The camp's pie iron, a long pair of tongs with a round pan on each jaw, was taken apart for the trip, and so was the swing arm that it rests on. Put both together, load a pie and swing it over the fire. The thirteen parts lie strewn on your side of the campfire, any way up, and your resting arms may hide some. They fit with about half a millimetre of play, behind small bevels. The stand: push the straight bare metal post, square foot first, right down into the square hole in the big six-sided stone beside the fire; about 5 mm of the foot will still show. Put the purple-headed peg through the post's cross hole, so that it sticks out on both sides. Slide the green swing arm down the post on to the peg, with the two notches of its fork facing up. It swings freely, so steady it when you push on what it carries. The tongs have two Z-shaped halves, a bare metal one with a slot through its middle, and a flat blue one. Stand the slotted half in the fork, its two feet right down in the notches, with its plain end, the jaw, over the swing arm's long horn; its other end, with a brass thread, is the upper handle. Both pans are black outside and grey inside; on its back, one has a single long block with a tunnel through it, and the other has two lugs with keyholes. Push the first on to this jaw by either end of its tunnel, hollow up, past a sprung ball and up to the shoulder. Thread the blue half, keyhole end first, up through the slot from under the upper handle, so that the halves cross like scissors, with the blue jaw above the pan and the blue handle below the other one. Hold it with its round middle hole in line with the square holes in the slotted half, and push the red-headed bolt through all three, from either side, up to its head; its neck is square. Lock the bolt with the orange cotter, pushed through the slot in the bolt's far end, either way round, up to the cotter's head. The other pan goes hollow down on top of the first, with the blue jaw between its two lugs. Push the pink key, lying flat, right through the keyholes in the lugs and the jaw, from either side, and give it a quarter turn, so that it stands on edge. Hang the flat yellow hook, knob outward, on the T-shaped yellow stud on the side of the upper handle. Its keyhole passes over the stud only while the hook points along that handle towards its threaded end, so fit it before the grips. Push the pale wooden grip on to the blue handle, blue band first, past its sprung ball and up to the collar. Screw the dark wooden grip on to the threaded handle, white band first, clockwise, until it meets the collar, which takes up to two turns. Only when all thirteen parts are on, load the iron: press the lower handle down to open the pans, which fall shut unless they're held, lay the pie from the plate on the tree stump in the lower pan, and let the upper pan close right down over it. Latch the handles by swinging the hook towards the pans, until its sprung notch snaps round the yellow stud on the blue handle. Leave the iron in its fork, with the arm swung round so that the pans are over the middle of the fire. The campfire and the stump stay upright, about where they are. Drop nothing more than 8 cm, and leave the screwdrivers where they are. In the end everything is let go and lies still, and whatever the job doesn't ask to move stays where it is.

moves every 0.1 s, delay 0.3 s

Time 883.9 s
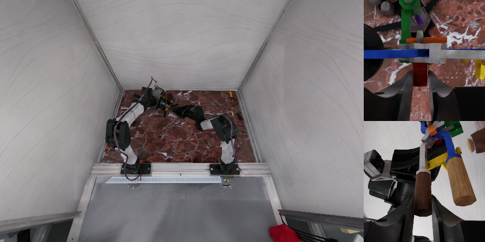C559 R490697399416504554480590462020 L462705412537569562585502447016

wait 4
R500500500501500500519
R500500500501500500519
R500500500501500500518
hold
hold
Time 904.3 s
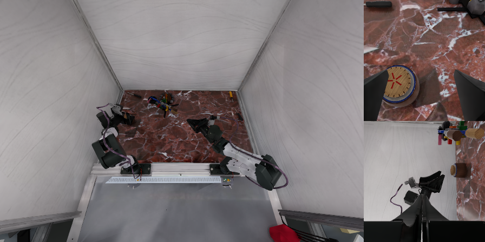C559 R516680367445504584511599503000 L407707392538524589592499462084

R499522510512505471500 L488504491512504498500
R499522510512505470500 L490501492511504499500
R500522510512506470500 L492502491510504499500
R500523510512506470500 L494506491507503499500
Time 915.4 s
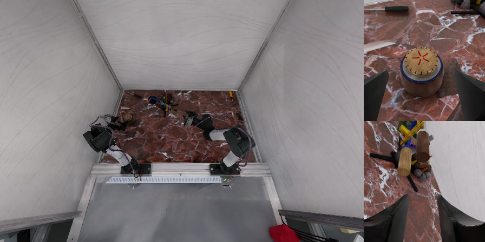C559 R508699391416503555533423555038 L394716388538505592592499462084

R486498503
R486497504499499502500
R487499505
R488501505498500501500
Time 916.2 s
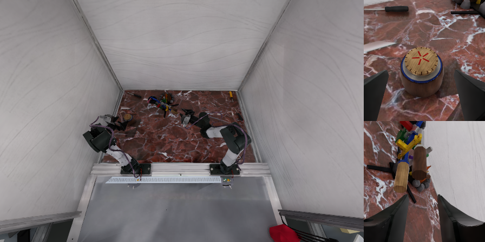C559 R503698394415501552533422554038 L394716388538505592592499462084

R492503498
R492503498
R493503498
R495502499
R498501500
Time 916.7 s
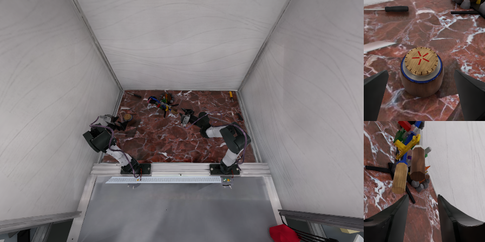C559 R502697394415501553533423554038 L394716388538505592592499462084

hold
hold
R501502500
hold
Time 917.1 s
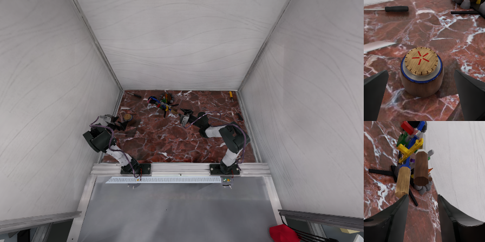C559 R501698394414501552533424555038 L394716388538505592592499462084

hold
hold
hold
R494500503502500499500
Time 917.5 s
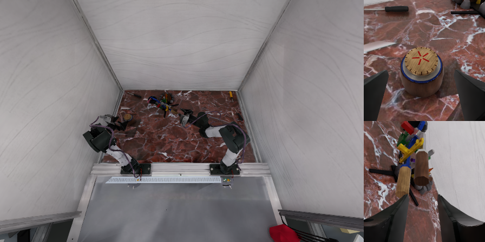C559 R501698394414501552533424556038 L394716388538505592592499462084

R488500507504500498500
R483501510504501497500
R483500509504501497500
R487499508503501498500
R493499505502501498500
R494499505
R494500504
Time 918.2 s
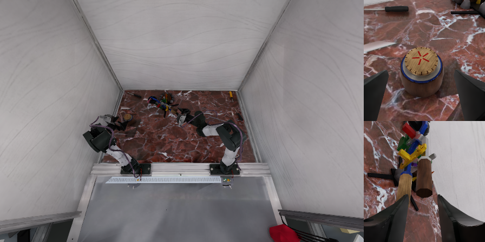C559 R496699396414502552532423555038 L394716388538505592592499462084

R491499504
R491500505
R491500504
R494500503
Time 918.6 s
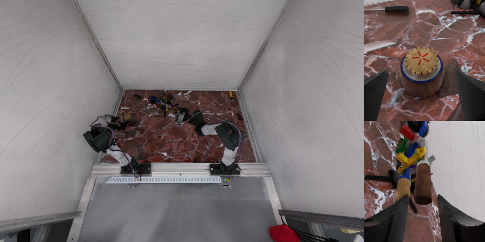C559 R494699398415502552532422555038 L394716388538505592592499462084

R497499502
R499498501
R499498501
R499497501
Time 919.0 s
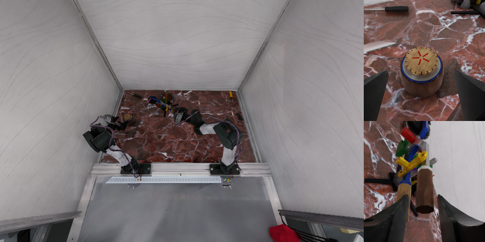C559 R492699399415503552531423555038 L394715388538505592592499462084

R499497500
R499498500
hold
R499499500501500500462
R500499500500501500462
R500499500500501500476
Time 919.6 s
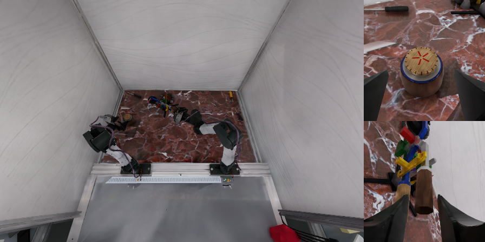C559 R492699399415502552531422554038 L394715388538505592592499462084

R500499500500500500481
R500500500500500500481
R500500500500500500481
hold
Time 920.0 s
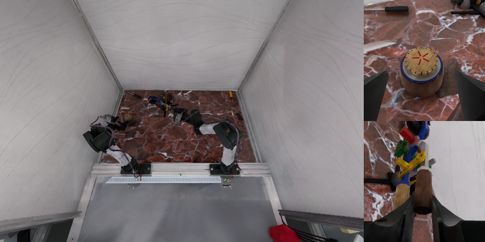C559 R491699399415502553531421553020 L394715388538505592592499462084

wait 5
R500500500494500504490
R500499500489500507490
R500500500483500511490
R501500500480500513490
R501499500478500514490
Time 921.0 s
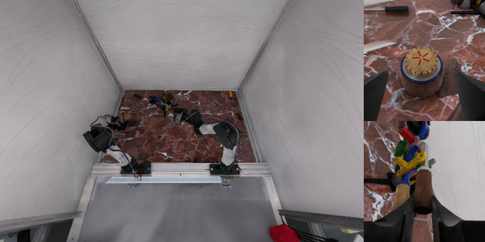C559 R491699399415502553532422554020 L394715388538505592592499462084

R502500500477500514490
R501499499477499514490
R502499499476499514490
R503499499476499514490
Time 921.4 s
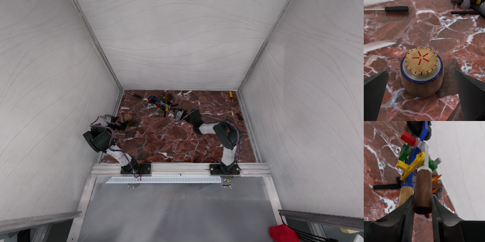C559 R490699399415502553539435565020 L394715388538505592592499462084

R503499499476499514490
R503499499476499514490
R503499499476500514490
R503499499475500515490
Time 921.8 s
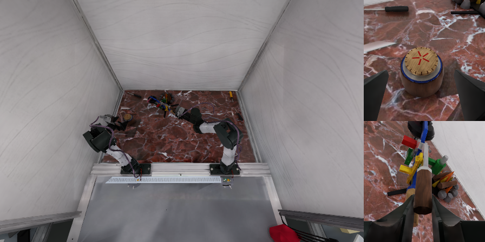C559 R490699399415502553546454575020 L394715388538505592592499462084

R503499499475500515490
R503499499474499516490
R503499500474499516490
R503499500475499516490
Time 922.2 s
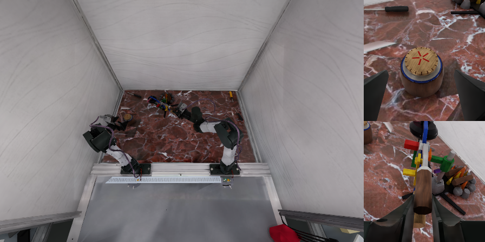C559 R490699399415502553551476582020 L394715388538505592592499462084

R503499501475500515490
R503499501476500515490
R503499501476500515490
R503499501477499515490
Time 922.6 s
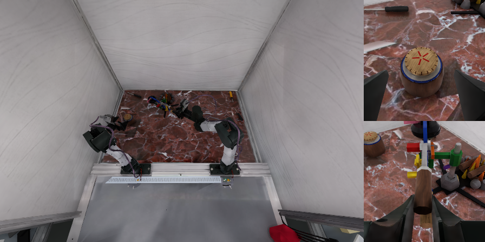C559 R490699399415502553553502585020 L394715388538505592592499462084

R503499502477499516490
R503499502477499516490
R503500501476500516490
R502501500476499515490
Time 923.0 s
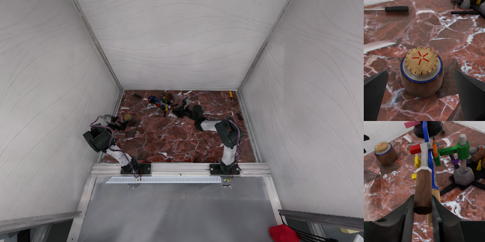C559 R490699399415503553552529581020 L394715388538505592592499462084

R500500500500500500490
R500500500500500500490
hold
R502500502
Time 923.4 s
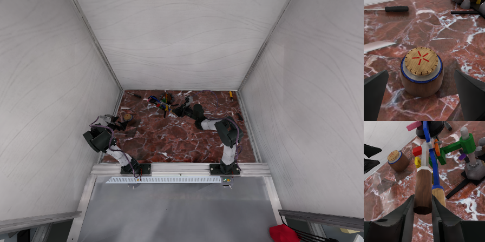C559 R490698399416502554548547574020 L394715388538505592592499462084

R502500501
R502500502500501500516
R502500502500501500516
R502500502500501500515
R502500501
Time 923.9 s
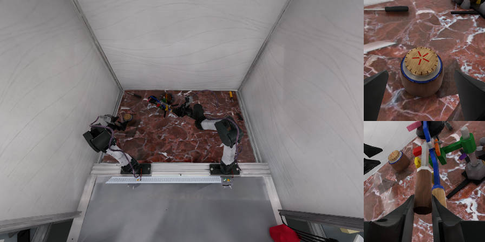C559 R490698399415502553548546575020 L394715388538505592592499462084

R502500501
hold
hold
hold
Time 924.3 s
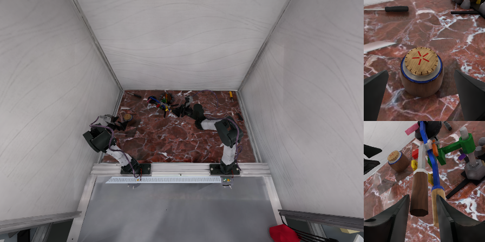C559 R490698399416502554549546574035 L394715388538505592592499462084

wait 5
R513499491501499500500
R525498482502499501500
R525497481
R529487480504498502465
R528480479506497502465
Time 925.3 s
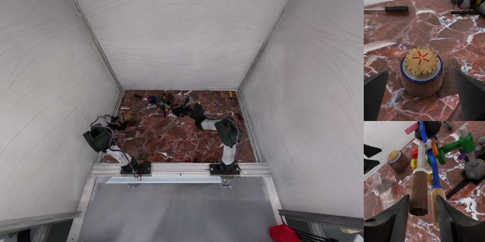C559 R491700399416503554549547574035 L394715388538505592592499462084

R534486473506500497478
R537493471506502492500
R528496476506502492500
R510494485509502487500
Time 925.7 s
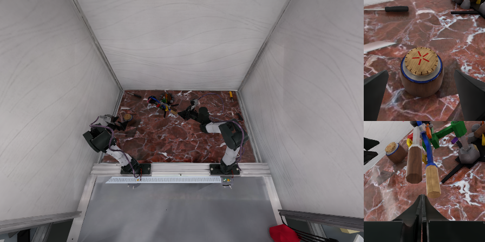C559 R501701394417505555551547572000 L394715388538505592592499462084

R495493492511503483500
R489498496511505478500
R486495497513506476500
R489496500513508475500
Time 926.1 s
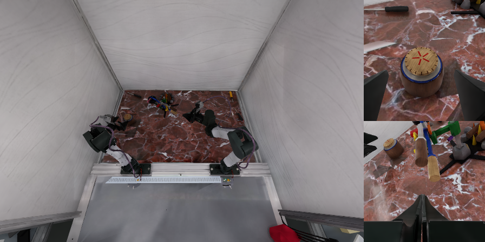C559 R508698388419508559557536574000 L394715388538505592592499462084

R494500502513510474500
R495508502512511472500
R496511502511511471500
R496508503512511471500
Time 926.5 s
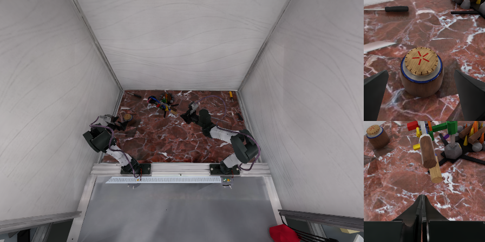C559 R503697386423516562564517575000 L394715388538505592592499462084

R496506504512510472500
R497508504512510472500
R497509503511510471500
R497508502512511471500
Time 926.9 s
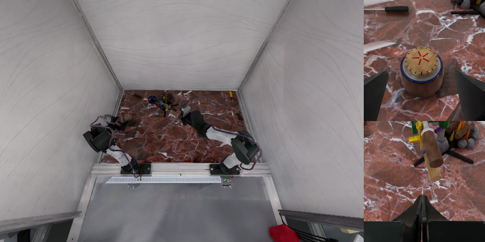C559 R499699385433526570570492570000 L394715388538505592592499462084

R496505502512511472500
R497504502513511472500
R498504502513511472500
R498503502513511472500
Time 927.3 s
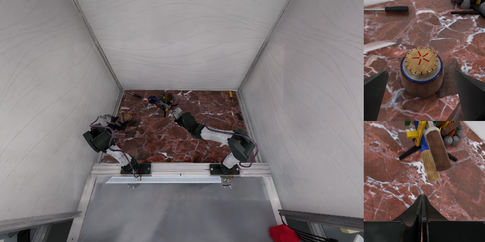C559 R496700385446533577570466563000 L394715388538505592592499462084

R497501501513510472500
R496500500513510472500
R497499500513510473500
R497499499513511473500
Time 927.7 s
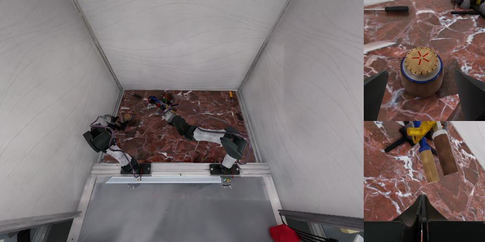C559 R493702385461535585563442553000 L394715388538505592592499462084

R497499498513511472500
R495496498514511474500
R493494498514511476500
R494494497514511476500
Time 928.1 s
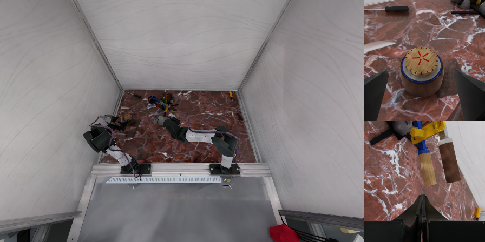C559 R489703385475532591549423540000 L394715388538505592592499462084

R493493497515511476500
R493493498515510476500
R493493498514510476500
R497493506512510480500
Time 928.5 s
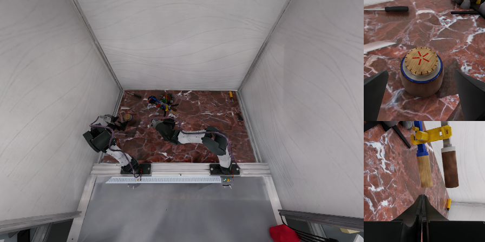C559 R486704385489525596531409527000 L394715388538505592592499462084

R500491511509509486500
R502491513507507491500
R504491513505506494500
R504494513504505496500
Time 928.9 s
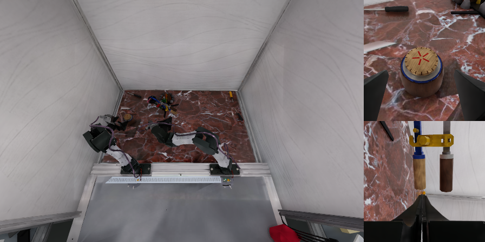C559 R484705386500515599510402515000 L394715388538505592592499462084

R504497511503505497500
R502500509502503497500
R500502508501502497500
R499503509501501496500
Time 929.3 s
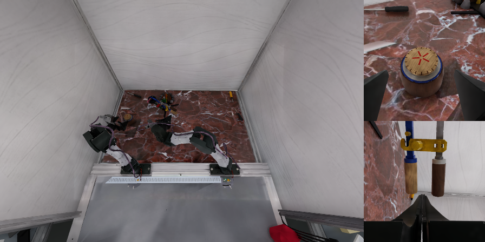C559 R484703389504510599504401510000 L394715388538505592592499462084

R498503511500501496500
R499503509
R499502506
R498502504
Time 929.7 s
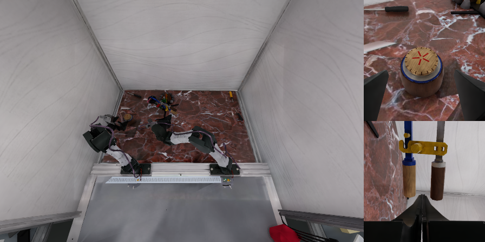C559 R484703390506509599500400509000 L394715388538505592592499462084

R498502503
R498502503
R498503502
R498503502
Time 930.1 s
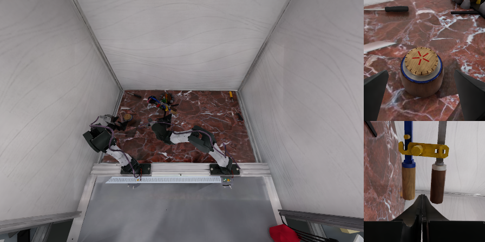C559 R484703392507509599498400509000 L394715388538505592592499462084

R499503502
R500502502
hold
hold
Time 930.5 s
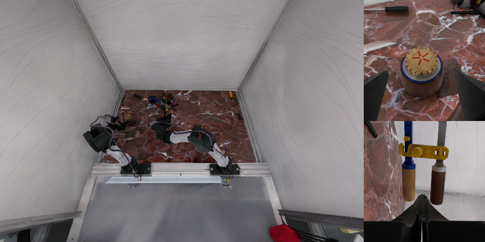C559 R483703392507509599498400509000 L394715388538505592592499462084

hold
hold
hold
L501497515502499502494
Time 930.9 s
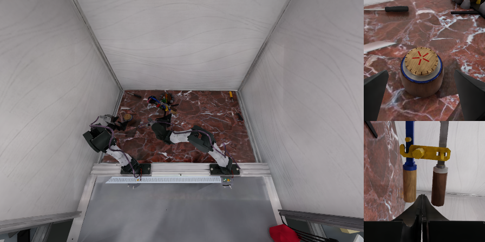C559 R483704393507509599498400509000 L394715388538505592592499462084

L502494527503499503494
L501493529503498503495
L506502528500498500500
L508513521497497497500
L507517517496496495500
L505518514496497496500
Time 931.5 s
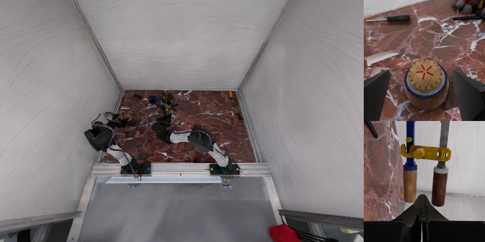C559 R483704393507509599498400509000 L395712393540503592591505460078

L503516511498498497500
L500512508499498498500
L499512507
L500511506
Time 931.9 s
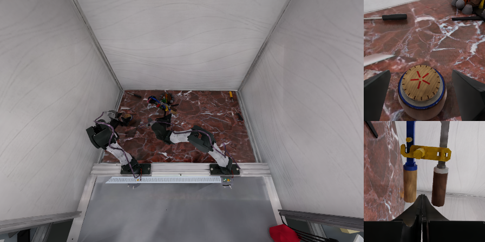C559 R483704393507509599498400509000 L398716397540505592592501460078

L500511506
L501513505
L501514505
L501514505
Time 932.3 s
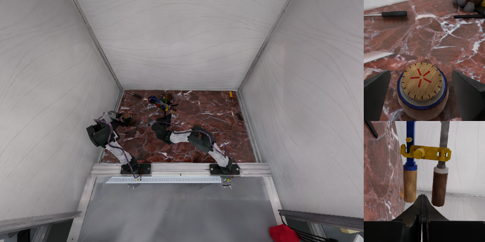C559 R483704393507509599498400509000 L397718398539505592592501461078

L501511505
L501508504
L501505504
L501505504
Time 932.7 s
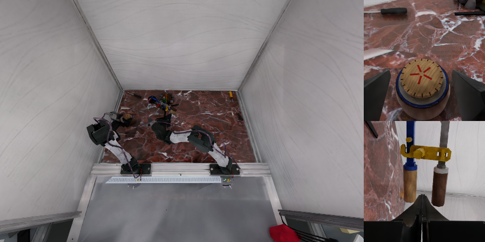C559 R483704393507509599498400509000 L397721398539505592592501461078

L501506504
L501506504498499498500
L501506503498499498500
L500503502
